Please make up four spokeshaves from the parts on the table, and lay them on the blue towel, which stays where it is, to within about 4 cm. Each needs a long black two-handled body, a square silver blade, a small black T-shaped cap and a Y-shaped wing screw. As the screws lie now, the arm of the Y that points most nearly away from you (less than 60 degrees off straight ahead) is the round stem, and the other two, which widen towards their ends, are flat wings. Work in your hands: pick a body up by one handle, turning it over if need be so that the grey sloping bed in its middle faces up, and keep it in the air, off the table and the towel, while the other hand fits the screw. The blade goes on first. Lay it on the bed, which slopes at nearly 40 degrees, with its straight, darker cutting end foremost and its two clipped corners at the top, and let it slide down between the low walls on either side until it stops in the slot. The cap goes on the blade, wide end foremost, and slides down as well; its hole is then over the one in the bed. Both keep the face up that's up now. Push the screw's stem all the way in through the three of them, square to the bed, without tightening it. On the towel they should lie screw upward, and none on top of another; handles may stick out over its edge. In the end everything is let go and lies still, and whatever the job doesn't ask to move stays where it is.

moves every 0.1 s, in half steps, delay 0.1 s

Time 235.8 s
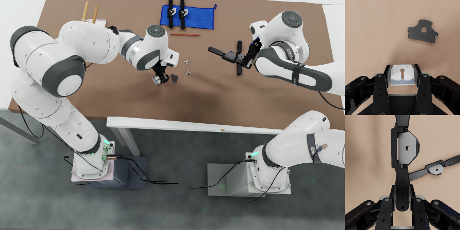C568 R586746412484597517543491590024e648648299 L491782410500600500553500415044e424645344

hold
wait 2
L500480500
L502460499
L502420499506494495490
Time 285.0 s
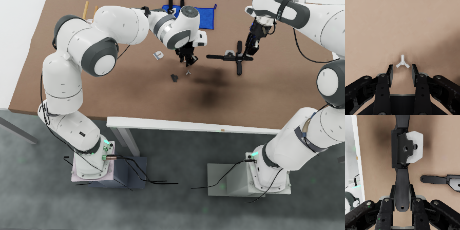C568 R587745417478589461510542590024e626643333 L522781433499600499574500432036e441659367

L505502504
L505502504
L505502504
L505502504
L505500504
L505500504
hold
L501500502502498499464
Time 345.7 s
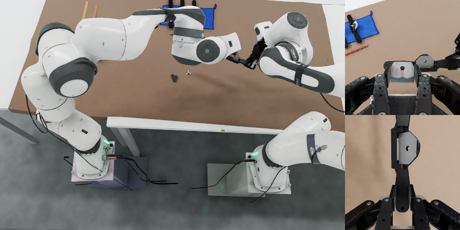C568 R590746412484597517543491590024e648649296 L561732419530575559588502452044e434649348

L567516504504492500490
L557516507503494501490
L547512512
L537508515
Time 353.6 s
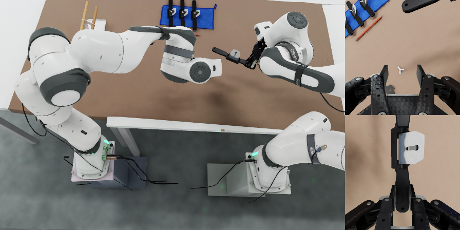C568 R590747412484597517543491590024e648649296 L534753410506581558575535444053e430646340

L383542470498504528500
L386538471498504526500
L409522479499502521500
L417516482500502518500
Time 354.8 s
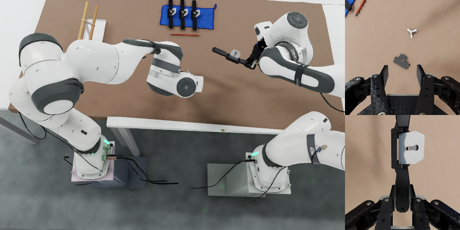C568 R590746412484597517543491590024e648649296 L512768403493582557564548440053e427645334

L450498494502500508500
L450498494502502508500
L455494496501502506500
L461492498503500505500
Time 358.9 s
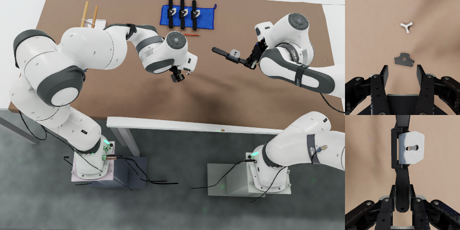C568 R590747412482597519542490590024e649649296 L510769411500599516544514411053e426646341

R498498496 L519538515465518502500
L515542512479512502500
L512544505487506502500
L507530496494502501500
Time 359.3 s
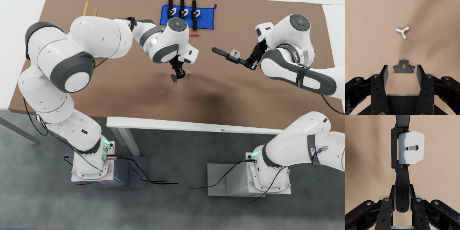C568 R590746412481596519542490590024e650650295 L512775413500600501537501407053e430648350

L504522498
L503514501
L501514502
L501510502
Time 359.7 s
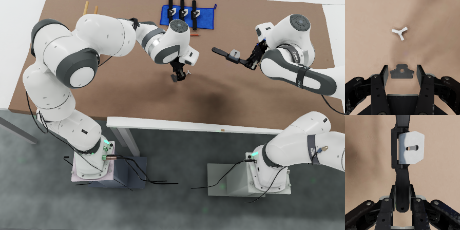C568 R590746412481596519542490590024e650650295 L512779413500600499537499407053e432649353

L499514503
L499516503
L499518503
L497516504
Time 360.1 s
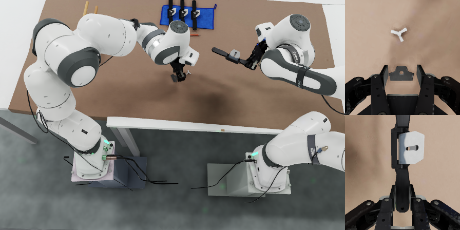C568 R590746411481596519542490590024e650650295 L513780413501600499537498407053e432650354

L496510502
L495506503
L495502503
L496502505
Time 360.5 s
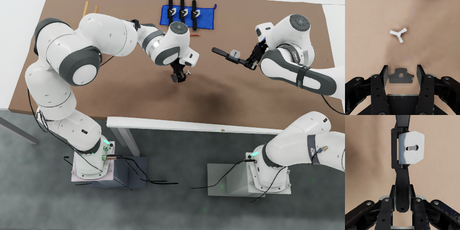C568 R590746411481596519542490590024e650650295 L513781413501600498537498407053e433650355

L496502505
L495502503
L494502501
L495502498
hold
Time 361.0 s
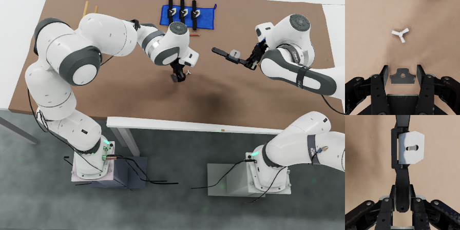C568 R590746411481596519542490590024e650650295 L513782413501600499537499407053e433650355

hold
L499496498
L500496500
L498496501
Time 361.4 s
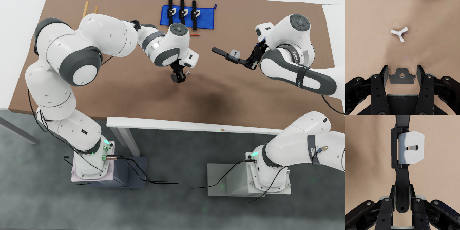C568 R590746411481596519542490590024e650650295 L513782413500600500537500407053e433650355

L498496501
L498496501
L500496500
L500496500
L500496500
L500496500
L500496500
L500496500
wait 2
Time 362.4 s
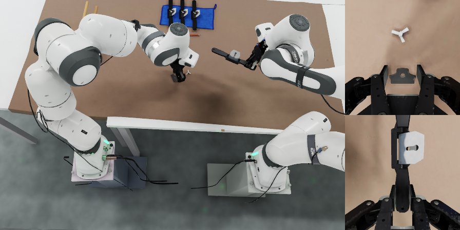C568 R590747411481596519542490590024e649650295 L513782413501600500537500407053e433650355

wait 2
L497502499
L497504499
L497504499
L497504499
L497504499
L497504499
L499504498498500501460
L499504498498500501460
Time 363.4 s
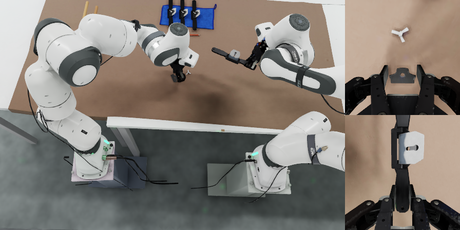C568 R590747412482596519542490590024e649650295 L513782413501600500537500407053e433650355

L500502500498500501460
L500502500498500501464
L499504498498500501477
L499504498498500501477
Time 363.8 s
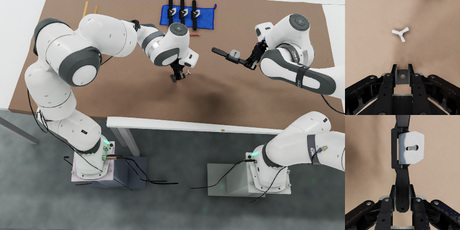C568 R590747412482596519542490590024e649650295 L512782413501600501537500407023e433650355

L499504498498500501477
L499504498
L499504498
L499504498
L499504498
L499504498
L501504497
L502504499
L502504499
L502504499
L502504499
L502504499
L502504499
L502504499
L502482499
L502460499
L504416500507490492490
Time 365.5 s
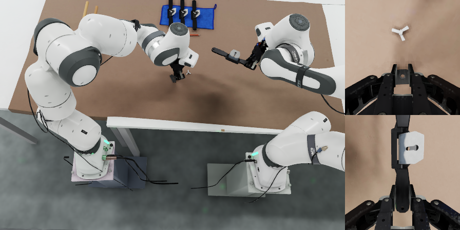C568 R590747412482596519542490590024e649650295 L511782413499600499537500407023e432650353

L508374503516482483490
L516338501525472474490
L516322496529466469490
L529332492533462468490
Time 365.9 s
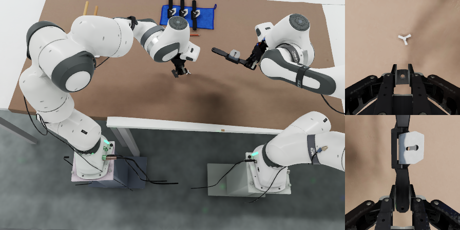C568 R590747412482596519542490590024e649650295 L515766415506600507547503412023e428647346

L546352492535462467490
L564386494532464466490
L575416498529468469490
L566440507526474476490
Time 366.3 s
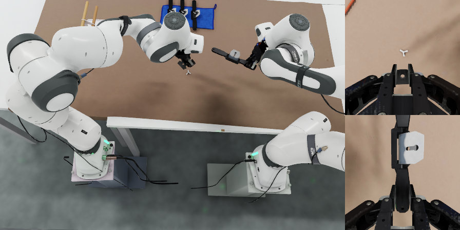C568 R590747412482596519542490590024e649650295 L524747414517596524564507424023e423644334

L571450511526476476490
L579448518526476476490
L580450520523478475490
L591452521521478476490
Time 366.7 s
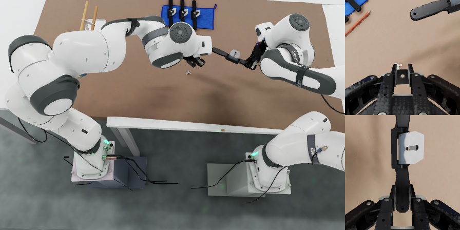C568 R590747412482596519542490590024e649650295 L532743414521591536573510433023e424644333

L600454521520478474490
L602456520520480474490
L609462521518480473490
L611466520517480476490
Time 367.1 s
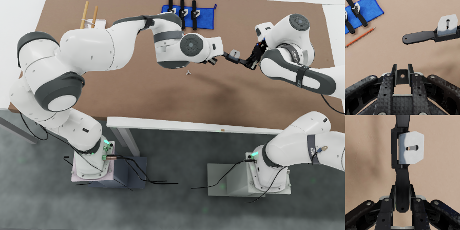C568 R590747412482596519542490590024e649650295 L544737415525583550582509444023e427645337

L614470521515480477490
L591476516511486483490
L592488514506490486490
L590496514505492488490
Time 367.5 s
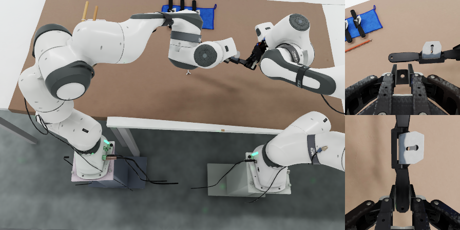C568 R590747412482596519542490590024e649650295 L557735417527576559589505454023e434648347

L590498513506494490490
L584500511504496491490
L573502510504498494490
L560502512504498494490
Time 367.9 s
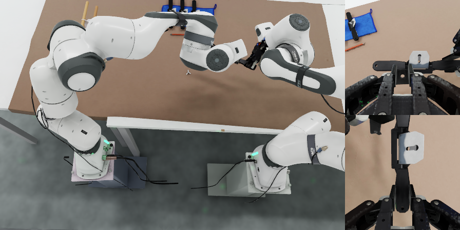C568 R590747412482596519542490590024e649650295 L566737418527574561590503457023e439652354

L549500513
L541496510
L536492509
L533490508
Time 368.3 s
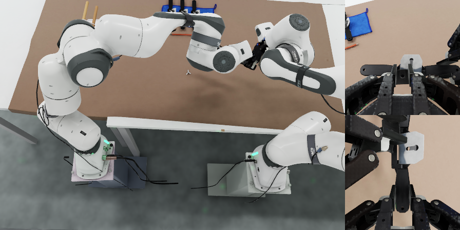C568 R590747412482596519542490590024e649650295 L572740419527574562591502458023e444656358

L532490506
L532492506
L530492507
L526488507
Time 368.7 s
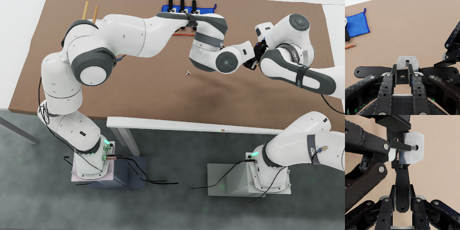C568 R590747412482596519542490590024e649650295 L574741419527574562591502458023e445657360

L521486505
L518482504
L516480505
L515480503
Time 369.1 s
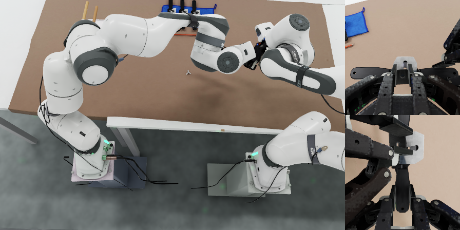C568 R590747412482596519542490590024e649650295 L575741420527574562591502458023e446658360

L513484503
L508492503
L504498503
hold
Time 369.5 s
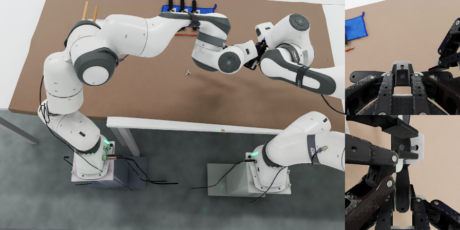C568 R590747412482596519542490590024e649650295 L577739420528573563590502457023e447658360

hold
hold
hold
hold
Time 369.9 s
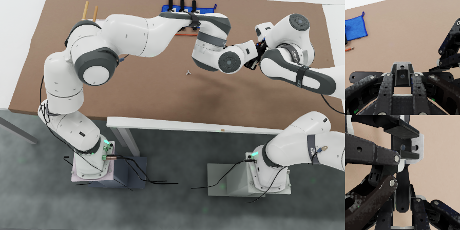C568 R590747412482596519542490590024e649650295 L577739421528572563590502457023e447658361

hold
L501500502
L502502504
L503504505
L505506509
L505508509497502499490
L505510511
L505508506
L505504504
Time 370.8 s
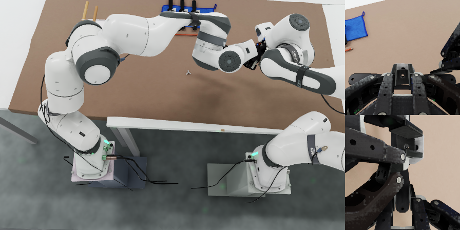C568 R590747412482596519542490590024e649650295 L577740422528573563591502458023e447659361

L505502502
L504500500
hold
hold
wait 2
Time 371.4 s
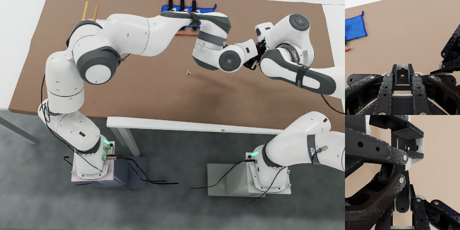C568 R590747412482596519542490590024e649650295 L577741422528573562591501458023e448659362

hold
hold
hold
L497500504
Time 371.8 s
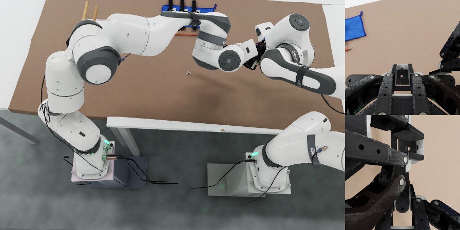C568 R590747412482596519542490590024e649650295 L578741422529573562590501457023e448659362

L497502504
L496502502
hold
hold
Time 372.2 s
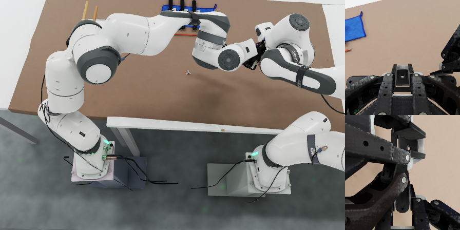C568 R590747412482596519542490590024e649650295 L578741423529573562590501457023e448659362

hold
hold
L499500498500500500514
L499500498500500500511
L499500498500500500511
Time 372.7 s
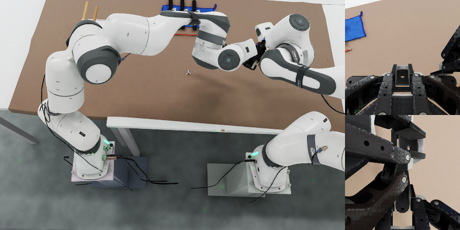C568 R590747412482596519542490590024e649650295 L578741423529573562590501457026e448659362

L499500498500500500505
hold
hold
hold
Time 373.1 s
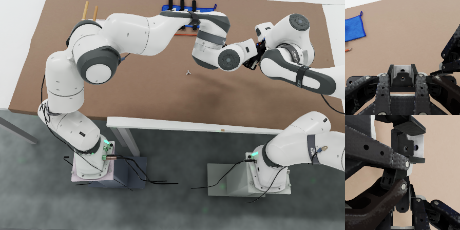C568 R590747412482596519542490590024e649650295 L578741422529573562590501457034e447659362

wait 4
L491490491
L483478484
L458462479500500500482
L430446477500498500482
L397432479501498502483
L372422478
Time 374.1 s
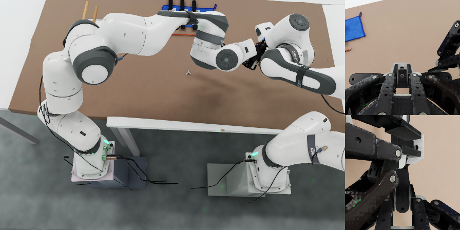C568 R590747412482596519542490590024e649650295 L575737420531573561589499455016e443656358

L369422477
L371428476504494503500
L393442476504494503500
L414456477
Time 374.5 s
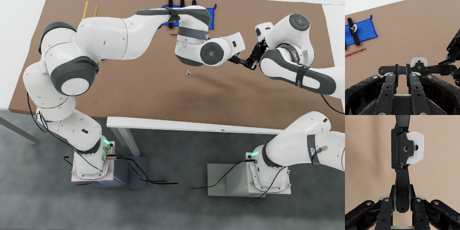C568 R590747412482596519542490590024e649650295 L562727418531573561589500455016e434649347

L439472482
L461484489
L472492494
L480494497
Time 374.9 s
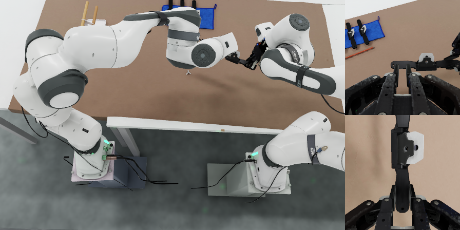C568 R590747412482596519542490590024e649650295 L555724416530572563589502455016e429646339

L483492497
L483490497
L486488498
L487490497
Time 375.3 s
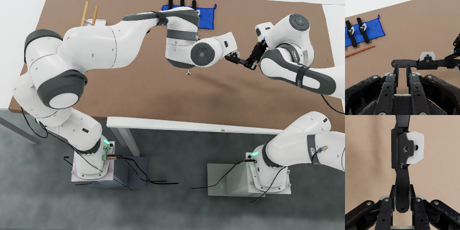C568 R590747412482596519542490590024e649650295 L554724416529573562590501456016e429646338

L491494496
L495498496
hold
hold
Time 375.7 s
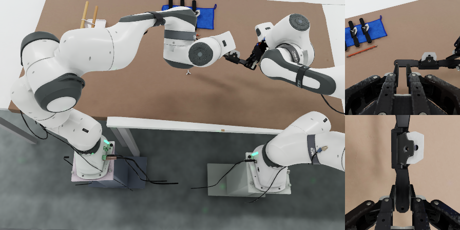C568 R590747412482596519542490590024e649650295 L552723416529572563590501457016e428645336

L504504500
L504502500
L504502500
L504502500
L504502500
L504502500
L504502500
L504502500
L504502500
L504502500
L504502500
L504502500
L504502500
L501508502497498499500e503500505
L492526502495492498500e503502510
L479550502491486496500e502502513
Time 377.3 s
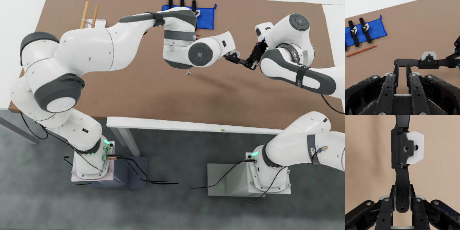C568 R590747412482596519542490590024e649650295 L552723416529573562590501457016e428645336

L462580499487476491500e501502515
L447606493486468489500e502502517
L435622488486462487500e502502517
L427630485489460488500e505502518
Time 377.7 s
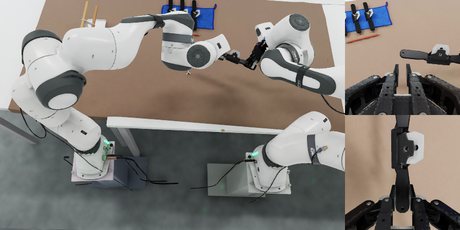C568 R590747412482596519542490590024e649650295 L547734416524577559595496468016e428645338

L421632482489460488500e505504515
L418626481492462488500e507504514
L418614481495464489500e505502511
L426598482497468490500e506502508
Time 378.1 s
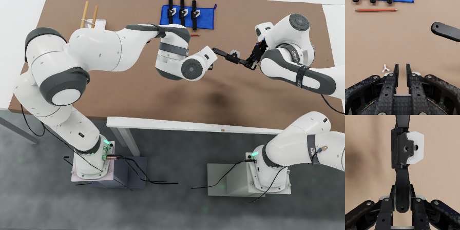C568 R590747412482596519542490590024e649650295 L535755413515581557599490489016e429646340

L440576484498474492500e505502504
L459548490501482493500e504500498
L478522496504490494500e501500497
L492504502506494495500
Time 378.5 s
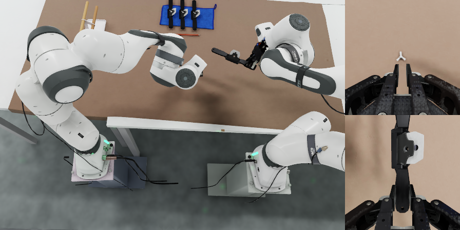C568 R590747412482596519542490590024e649650295 L526768410509583556599488502016e430646342

L497498504506498495500
L499496503506498495500
L497496504507498496500
L497496504507498496500
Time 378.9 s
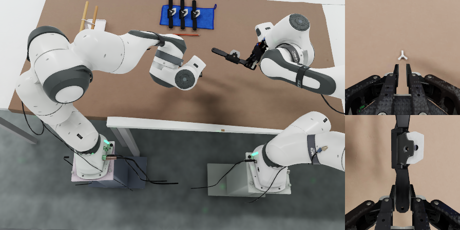C568 R590747412482596519542490590024e649650295 L525768410509582556599487503016e430646342

L497496504
L498498501
hold
hold
